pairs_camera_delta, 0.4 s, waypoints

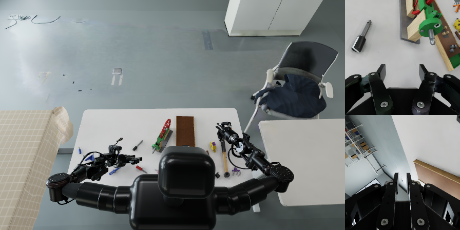R 298 71 1265, -33 -40 86, -32 90 30, 17. L -223 273 1239, 62 4 79, 78 7 -62, 63. Camera 1267, 2 -54 -84

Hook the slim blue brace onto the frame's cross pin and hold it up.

R: position x=+0 y=+0 z=+0 rotation rx=+0.0 ry=-0.1 rz=+0.0 grip=-1 | L: position x=-55 y=+12 z=-1 rotation rx=-5.3 ry=-11.2 rz=+27.7 grip=+1
